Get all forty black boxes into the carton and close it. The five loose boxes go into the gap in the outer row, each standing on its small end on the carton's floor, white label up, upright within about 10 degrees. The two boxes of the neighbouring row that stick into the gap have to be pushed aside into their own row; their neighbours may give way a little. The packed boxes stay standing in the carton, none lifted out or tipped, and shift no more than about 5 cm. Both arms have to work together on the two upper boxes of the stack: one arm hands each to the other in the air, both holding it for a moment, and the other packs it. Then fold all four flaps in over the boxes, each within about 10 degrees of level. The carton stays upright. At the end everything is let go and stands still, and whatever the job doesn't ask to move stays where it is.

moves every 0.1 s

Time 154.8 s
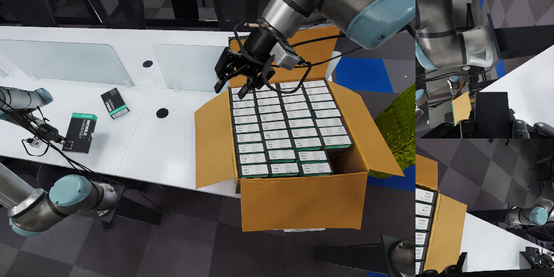C561 R505593333446582482420443482071 L318689354586525455485595526041

L578474569513523495490
L593470566513525494490
L615465567515529492490
L596471551512524494490
L611467545513526492490
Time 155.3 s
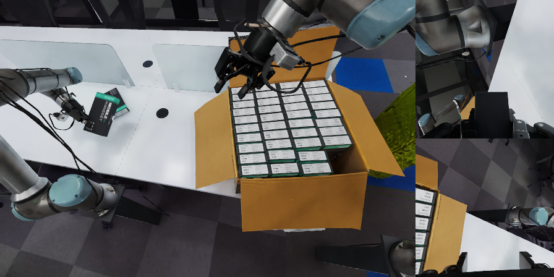C561 R505593333446582482420443482071 L345681374573528438500591541041

L625464535513528490490
L602470524510522492490
L620466516511525490490
L633461503511528488490
L608468499509522490490
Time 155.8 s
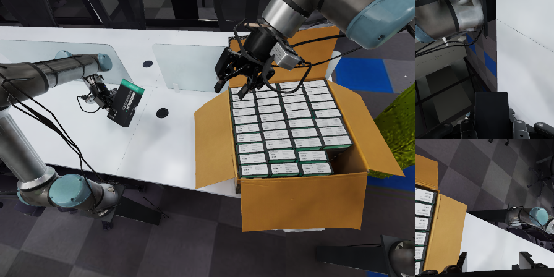C561 R505593333446582482420443482071 L379671382557530424520585549041

L622463487509525488490
L630460472509527486490
L605467474507522489490
L614463460506525487490
L617460446506526486490
